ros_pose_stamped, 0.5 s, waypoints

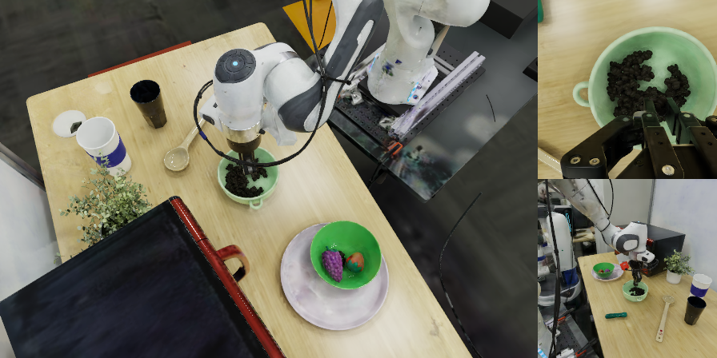R 520 -46 88, -1 0 -100, 50 87 0, 17. Camera 795 338 940, -30 -34 -89, -74 68 -1
pose: {position: {x: 0.5203, y: -0.0457, z: 0.0883}, orientation: {x: -0.259, y: -0.966, z: 0.000, w: 0.005}}
gripper: {position: 0.0170}

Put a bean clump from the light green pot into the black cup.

pose: {position: {x: 0.5451, y: -0.1688, z: 0.1765}, orientation: {x: -0.256, y: -0.967, z: 0.001, w: 0.001}}
gripper: {position: 0.0000}
